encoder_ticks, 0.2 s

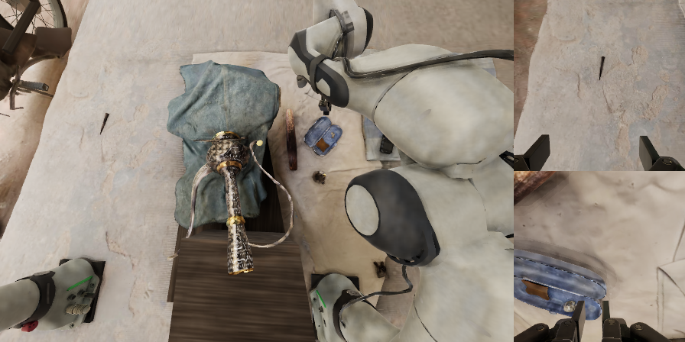R joints 7 60 3 -55 -18 92 -56, 682 -446 76, -31 -32 -90, 90 -39 -17, 20. L joints 4 -63 5 -162 1 126 7, 353 525 390, 47 0 -88, 1 -100 1, 88. Camera 298 -197 685, 20 3 -98, 5 -100 -2
2125,2730,2077,1428,1843,3095,1413,20,2098,1326,2103,207,2059,3480,2124,88

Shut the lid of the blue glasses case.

2127,2754,2076,1463,1832,3085,1406,20,2098,1326,2103,207,2059,3480,2124,88
